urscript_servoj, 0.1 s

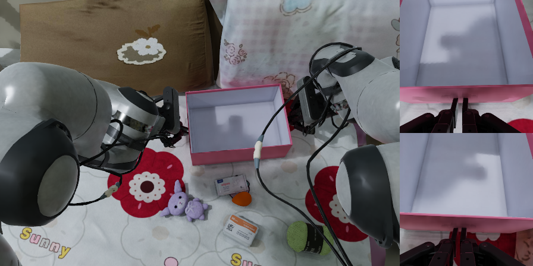R joints 25 33 -25 -113 63 129 -148, 604 -187 75, 6 53 -85, 96 19 19, 8. L joints 1 22 -14 -130 -75 154 140, 545 121 69, 21 -57 -80, -98 -16 -14, 10. Camera 65 29 990, 46 4 -89, 9 -100 0
servoj([0.4386, 0.5765, -0.4325, -1.9803, 1.1066, 2.2566, -2.5891]) # right
rq_move(233) # right
servoj([0.0165, 0.3899, -0.2381, -2.2746, -1.3047, 2.6839, 2.4492]) # left
rq_move(226) # left

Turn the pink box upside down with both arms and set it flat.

servoj([0.4495, 0.5555, -0.4194, -2.0045, 1.1031, 2.2944, -2.5699]) # right
rq_move(232) # right
servoj([-0.0033, 0.4125, -0.2445, -2.2529, -1.3071, 2.7220, 2.4253]) # left
